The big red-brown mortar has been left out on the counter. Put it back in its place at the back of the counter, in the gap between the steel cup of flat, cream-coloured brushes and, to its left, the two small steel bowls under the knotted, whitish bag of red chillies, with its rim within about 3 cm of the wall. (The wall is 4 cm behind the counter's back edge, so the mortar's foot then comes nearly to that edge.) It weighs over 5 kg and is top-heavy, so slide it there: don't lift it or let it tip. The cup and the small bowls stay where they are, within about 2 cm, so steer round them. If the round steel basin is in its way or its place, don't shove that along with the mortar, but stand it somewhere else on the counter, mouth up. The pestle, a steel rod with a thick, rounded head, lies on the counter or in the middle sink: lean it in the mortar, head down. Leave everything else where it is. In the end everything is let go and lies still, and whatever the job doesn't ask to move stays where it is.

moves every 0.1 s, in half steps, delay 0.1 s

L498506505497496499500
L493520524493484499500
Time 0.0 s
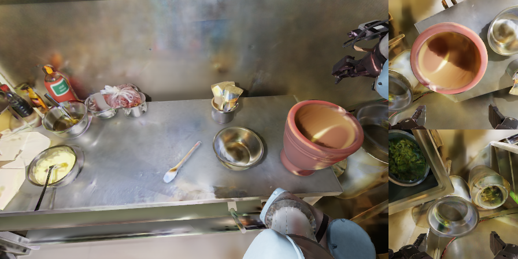C552 R748598326518587547405502532087 L612600371517588544406501534088

L485546552484468500500
L469576585474446498500
L449612615467426498500
L423650638460406497500
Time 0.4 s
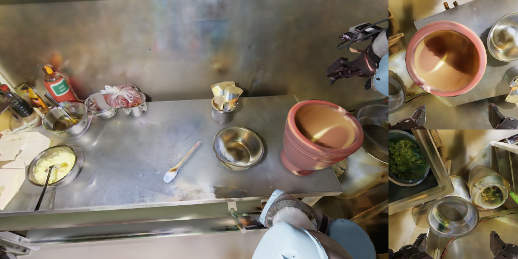C552 R748598326518587547405502532087 L610605376512591541403502523088

L391688651453390498500
L408656619462410498500
L383680615461402499500
L357704606461396499500
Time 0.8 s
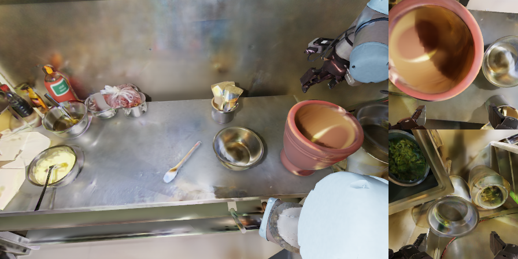C552 R748598326518587547405502532087 L600624393499596526402504482088

L381666579468416499500
L358694569466408500500
L343710554464404501500
L373668538471424502500
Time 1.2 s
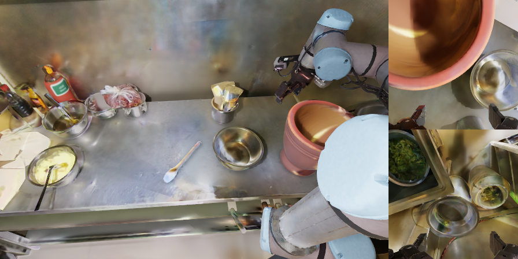C552 R748598326518587547405502532087 L585646404492599510416498446088

L362680523471420502500
L366676510471424502500
L372666500473430501500
L397636495479442500500
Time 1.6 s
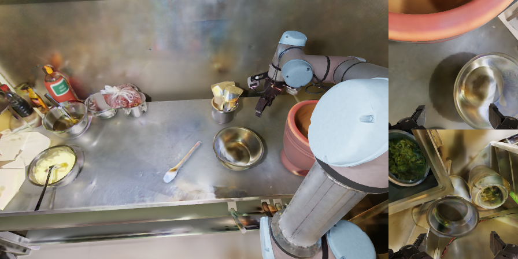C552 R748598326518587547405502532087 L568668407490599494438489422088

L428594494487460501500
L457556496491476500500
L478528498496488500500
L488514500
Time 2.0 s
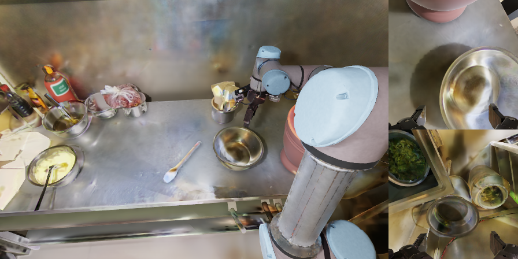C552 R748598326518587547405502532087 L558681406492599485454483413088

L496506500
hold
hold
hold
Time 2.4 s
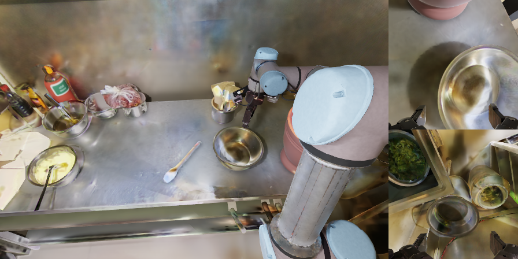C552 R748598326518587547405502532087 L557682406492598484456482412088

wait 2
L501526506
L502590517
L505650522
L506668519
L505636513
L504592507
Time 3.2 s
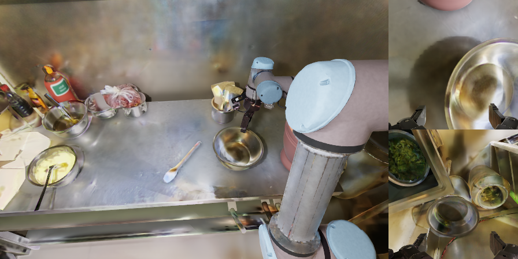C552 R748598326518587547405502532087 L557696409492598484456483412088

L503552501
L502526499
L501512497
L503506496
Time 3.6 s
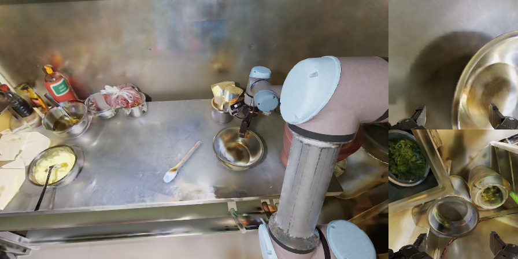C552 R748598326518587547405502532087 L558704410492598484456483412088

L501504497
hold
hold
hold
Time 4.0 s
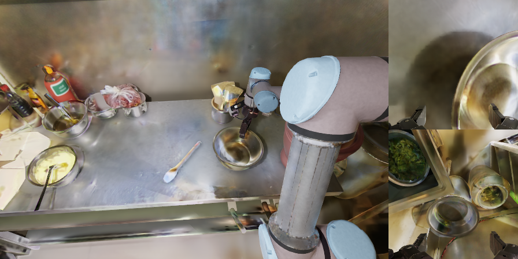C552 R748598326518587547405502532087 L558705410492598484456482412088

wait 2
L500498500500500500460
L500496500500500500460
L500496500500500500460
L501496502
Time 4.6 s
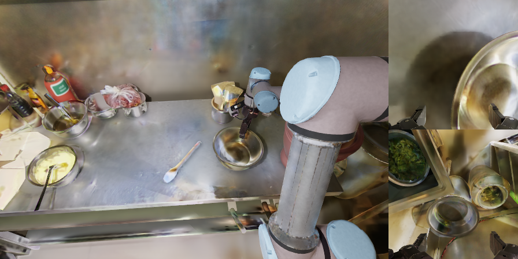C552 R748598326518587547405502532087 L558705409492598484456482412088

L501496502501500502460
L501496502501500502460
L501498502501500502460
L501498502500500500460
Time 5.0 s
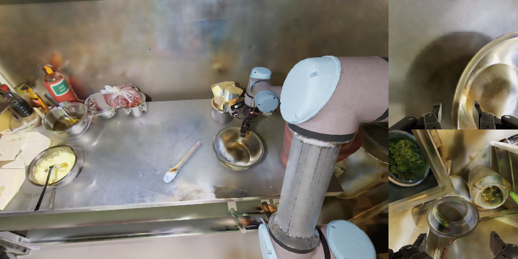C552 R748598326518587547405502532087 L558705409492598484456482412046

L500500500500500500460
L500500500500500500467
L500500500500500500481
L500500500500500500487
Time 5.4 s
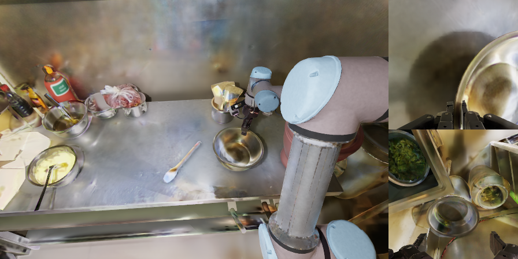C552 R748598326518587547405502532087 L558704410492598484456482412013

L500500500500500500487
L492462502500498500487
L479392500
L473354497
L475370496
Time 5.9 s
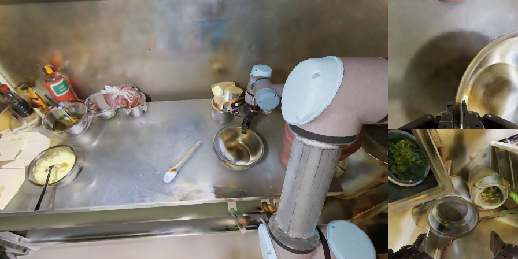C552 R748598326518587547405502532087 L557700410492598484456482412013

L482406496
L489446497
L495472498
L497486499
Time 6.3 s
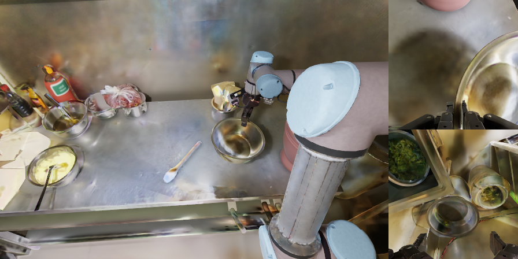C552 R748598326518587547405502532087 L555687409492598484456482412013

L497494499
L497496499
hold
hold
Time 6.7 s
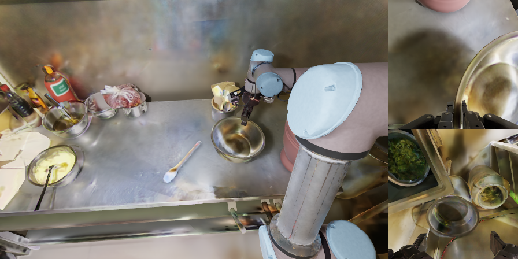C552 R748598326518587547405502532087 L555686409492598484456482412013

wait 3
L494502506499498498490
L475502521
L443500542499496498490
L401500566499492498490
L356502586500490500490
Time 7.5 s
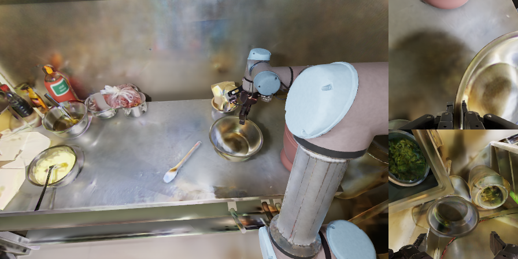C552 R748598326518587547405502532087 L552686412492598484457482411013

L307506597500488500490
L260512600500486500490
L303512574500488500490
L273518565500486500490
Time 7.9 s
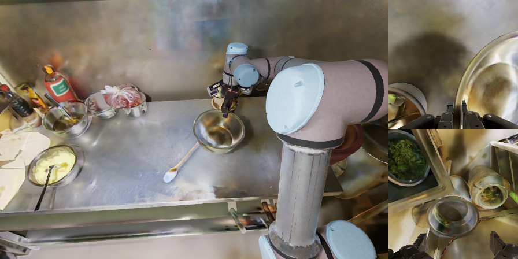C552 R748598326518587547405502532087 L531686423493598484461483409013

L244526549500486500490
L290524533500488500490
L254532517500486500490
L228542494500486500490
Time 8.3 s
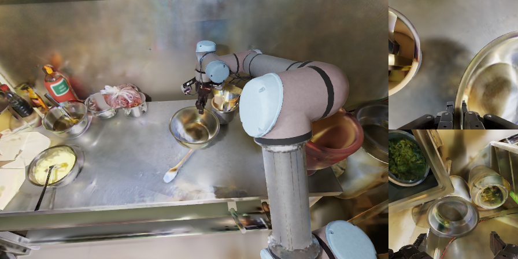C552 R748598326518587547405502532087 L507688430494599484466483408013

L279536489500488500490
L254544468500488500490
L245550446500486500490
L298542451500490500490
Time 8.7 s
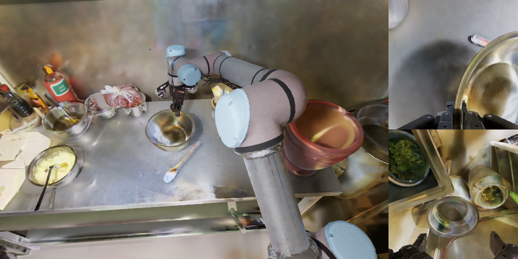C552 R748598326518587547405502532087 L474692429495599484471483406013

L287546432500488500490
L294548419497488499490
L301550411497488499490
L323546410497490499490
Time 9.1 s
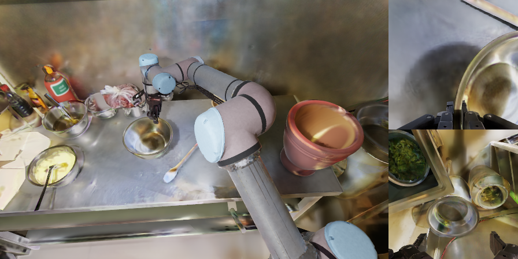C552 R748598326518587547405502532087 L451697423496599484476483404013

L366538426500492500490
L412526448
L450518468
L474510482
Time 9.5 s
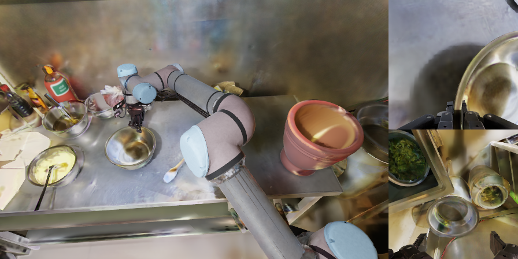C552 R748598326518587547405502532087 L430702413496599483480483404013

L489506492
L495504496
L497504499
hold
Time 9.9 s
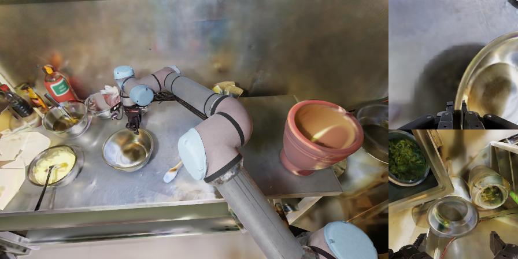C552 R748598326518587547405502532087 L428703411496599483480483403013

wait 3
L502502499
L502504499
L502506499
L502508499
L500508500
L501508502
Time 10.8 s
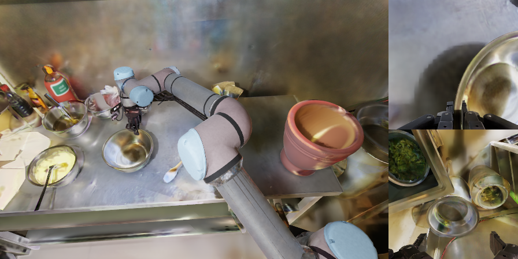C552 R748598326518587547405502532087 L428703411497599483480483403013

L501508502
L500510500
L502510499
L502510499
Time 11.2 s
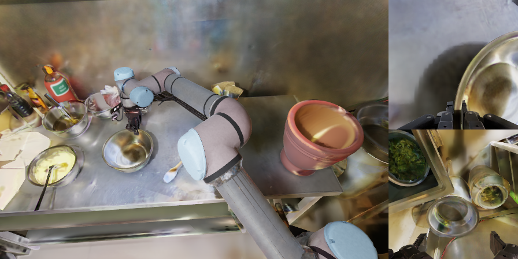C552 R748598326518587547405502532087 L428704411496599483480483403013

L502512499
L500500500
hold
L500498500
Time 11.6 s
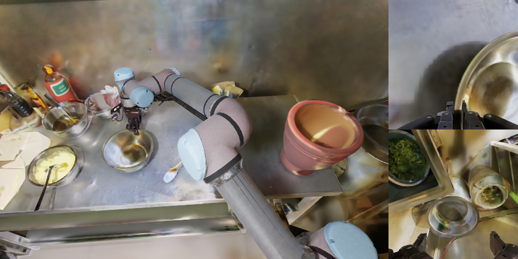C552 R748598326518587547405502532087 L428704412496599484480483403013

L500496500
hold
hold
hold
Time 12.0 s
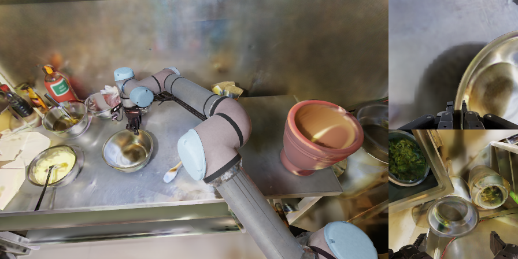C552 R748598326518587547405502532087 L428704412497599483480483403013

hold
L501498502501500502540
L500498500501500502540
L500498500501500502540
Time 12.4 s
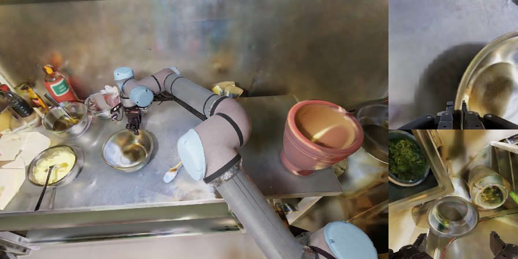C552 R748598326518587547405502532087 L428704412497599483480483403013

L500496500500500500540
L501496502500500500540
L501498502500500500540
L501498502500500500540
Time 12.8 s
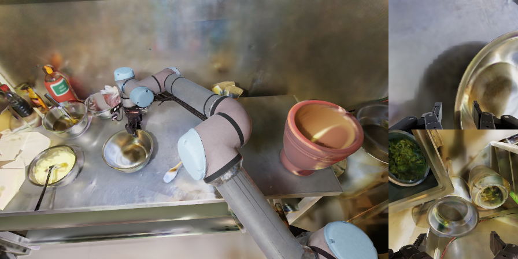C552 R748598326518587547405502532087 L427704412496599483480483403047

L501500502500500500535
L501500502500500500533
L500500500500500500524
L500500500500500500509
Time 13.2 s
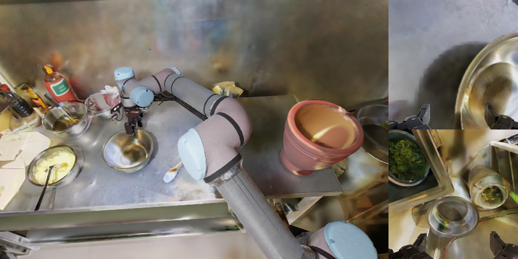C552 R748598326518587547405502532087 L428704412496599483480483403078

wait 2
L503480496501494502500
L512430489504480507500
L527368474508460514500
L543318458513444520500
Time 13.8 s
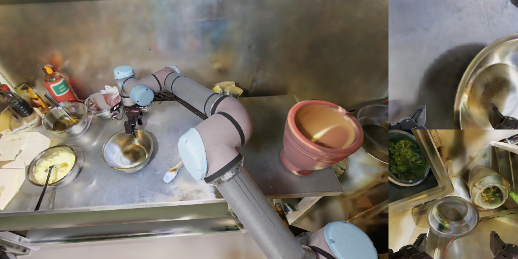C552 R748598326518587547405502532087 L428702412496599484482483403087

L553300448514436522500
L552324449513444520500
L540376460510460515500
L525426475507474508500
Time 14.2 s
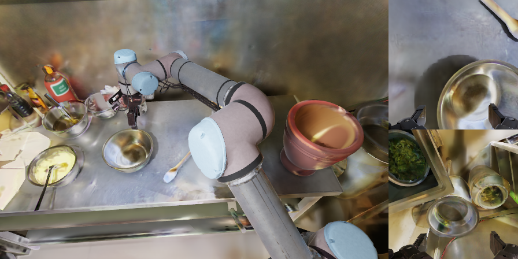C552 R748598326518587547405502532087 L433679406491599487508488401087

L513462486503486505500
L507482492501494502500
L503492496
hold
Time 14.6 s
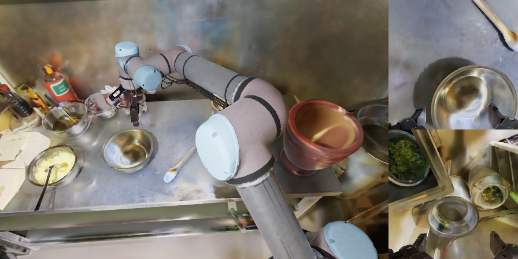C552 R748598326518587547405502532087 L435672404489599489516491402087

hold
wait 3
L504506500500498500500
L512514498498494501500
L527528494496486505500
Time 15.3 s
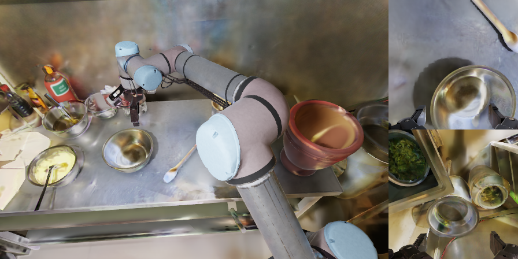C552 R748598326518587547405502532087 L436672404489599488516490402087

L544542489492476507500
L563556481490468510500
L580570472487460514500
L595580461486454519500
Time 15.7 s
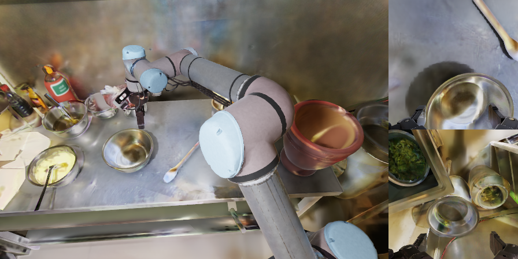C552 R748598326518587547405502532087 L441676402488598484525488404087

L607588450483448523500
L617592438483446528500
L622592426483444532500
L623590416485444535500
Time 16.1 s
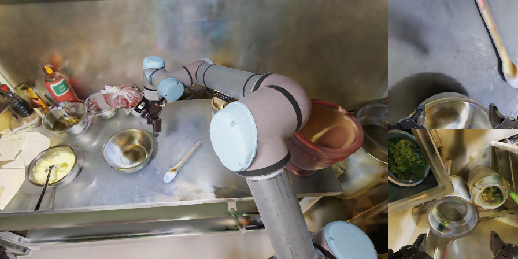C552 R748598326518587547405502532087 L453687397483595475545484412087

L621584408486446537500
L615578402489450538500
L607568400492454539500
L596558404493458538500
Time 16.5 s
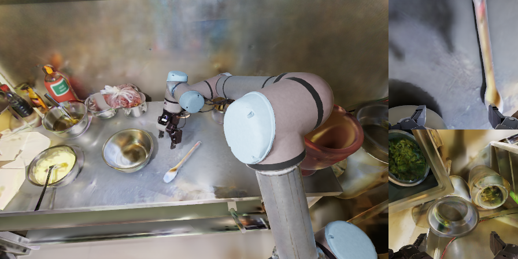C552 R748598326518587547405502532087 L466696388477591465564487424087

L582548412496464534500
L564536426498472529500
L547526444498480522500
L528516464501488513500
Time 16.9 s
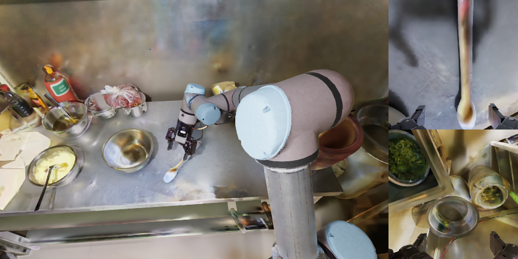C552 R748598326518587547405502532087 L478703376470586458578496437087

L516508480499492507500
L508504489
L504502495
hold
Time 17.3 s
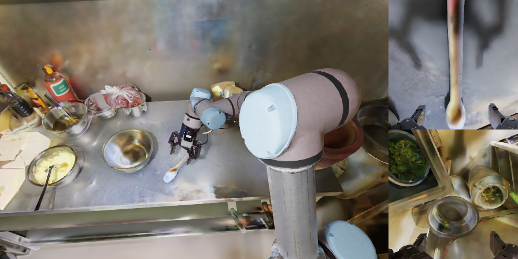C552 R748598326518587547405502532087 L481705372468584456580500440087

hold
hold
hold
hold
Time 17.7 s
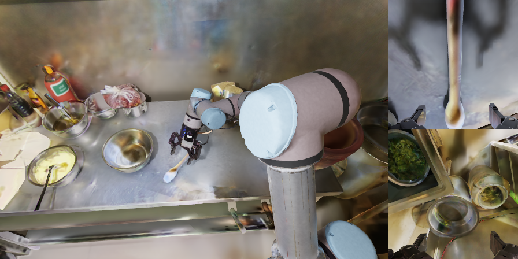C552 R748598326518587547405502532087 L481705372468584456581500441087

L496520502
L496560505
L496582505
L495576503
L496556500
L497534499
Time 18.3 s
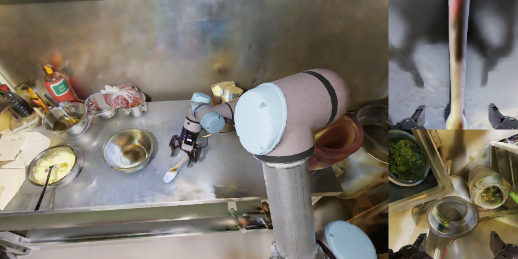C552 R748598326518587547405502532087 L481712373468584456581500441087

L498518496
L499510498
L499504498
hold
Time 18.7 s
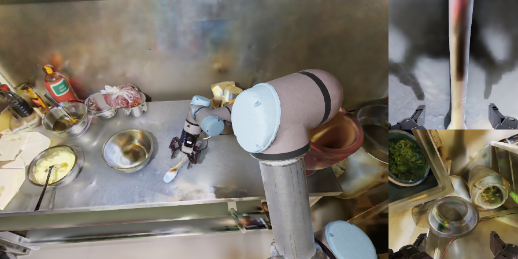C552 R748598326518587547405502532087 L480715373468584456581500441087

hold
hold
hold
L500496500500498500460
L500496500500498500460
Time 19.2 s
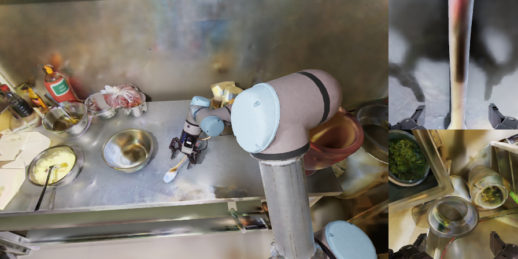C552 R748598326518587547405502532087 L480716373468584456581500441087

L500496500500498500460
L499496503
L499496503503500501460
L499498503501500502460
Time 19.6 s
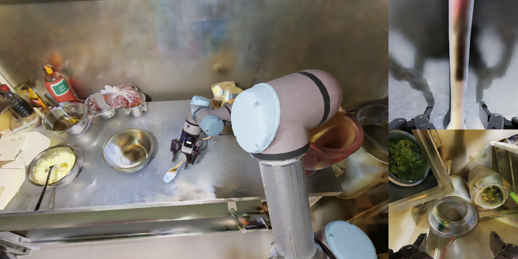C552 R748598326518587547405502532087 L480715372469584456581499441058

L501500502500500500460
L500502500500500500460
L502502499500500500460
L502502499500500500467
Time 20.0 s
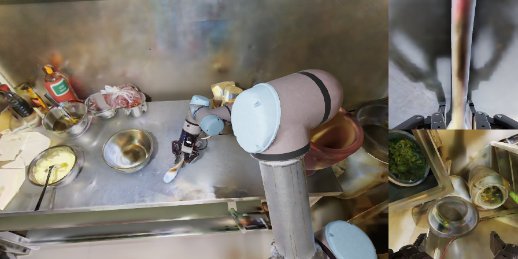C552 R748598326518587547405502532087 L480715373468584456581500442033

L502502499500500500480
L502502499500500500480
L508488507501502497480
L526446527506508494490
L558386552512516489490
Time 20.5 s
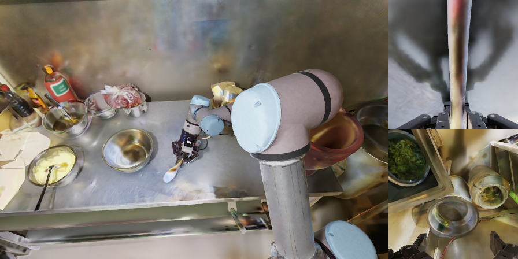C552 R748598326518587547405502532087 L481714373468584456581500441020

L597314577521526484490
L639250588527536478490
L620288569522530481490
L648256558526536477490
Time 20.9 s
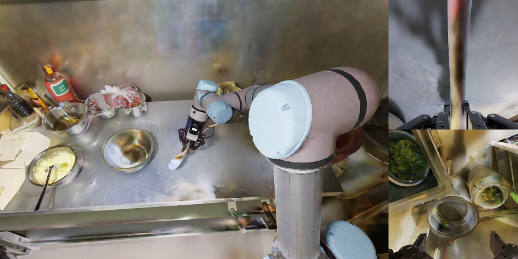C552 R748598326518587547405502532087 L490696381470589465575500434020

L612320534518526483490
L642284522523534480490
L667258504526540477490
L639302496523534480490
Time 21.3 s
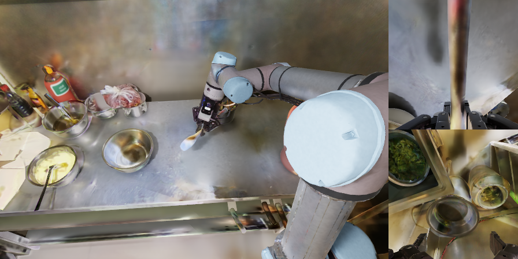C552 R748598326518587547405502532087 L506670386474594477566500425020

L654290477525538479490
L652300457525538479490
L645314448523538480490
L620352448518532483490
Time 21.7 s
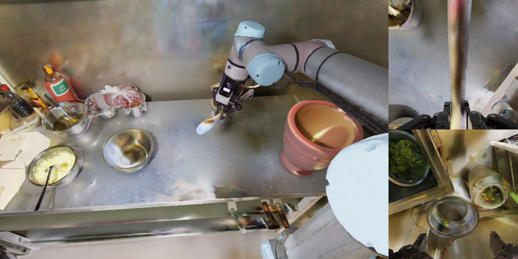C552 R748598326518587547405502532087 L524645385480598491554504416020

L581400460512522489490
L550440475508514493490
L525468487504506495490
L513484495
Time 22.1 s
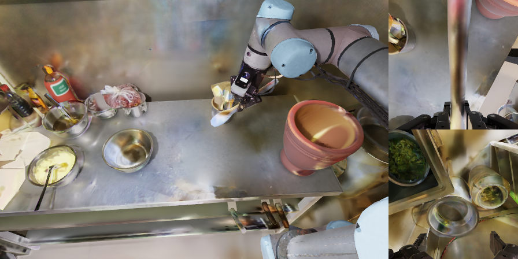C552 R748598326518587547405502532087 L536631380485599499545506411020

L505492497
L503494501
L500496500
L500496500
